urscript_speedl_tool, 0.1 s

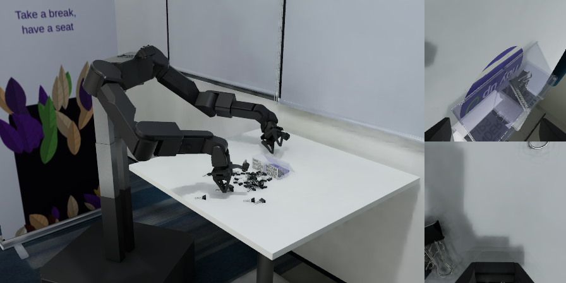R 49 768 1573, 13 99 -1, -20 2 -98, 23. L 293 744 1950, 13 56 -82, 50 -75 -44, 60. Camera 802, 0 34 94, 100 0 0

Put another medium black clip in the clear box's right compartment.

speedl(in_tool([0.085, -0.117, -0.004, 0.28, 0.15, -0.37]), a=5) # right
rq_move(206) # right
speedl(in_tool([0.000, 0.000, 0.000, 0.00, 0.00, 0.00]), a=5) # left
rq_move(101) # left
